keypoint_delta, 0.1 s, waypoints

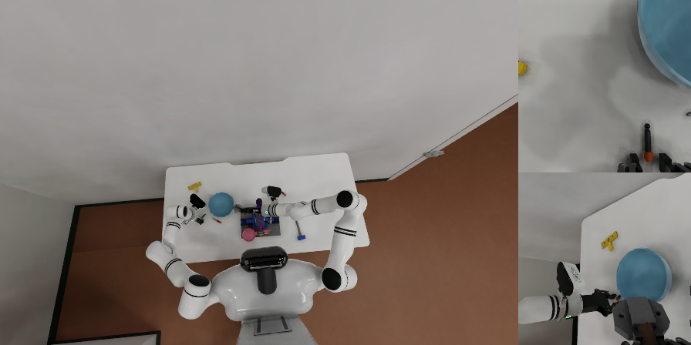R -84 1138 232, -74 66 11, 67 73 13, 14. L -368 1381 234, 5 100 6, 76 0 -65, 26. Camera 1396, -1 93 36, 100 1 0

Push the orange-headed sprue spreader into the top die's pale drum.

R500500500510510502491490498 L500501501491500509511500493
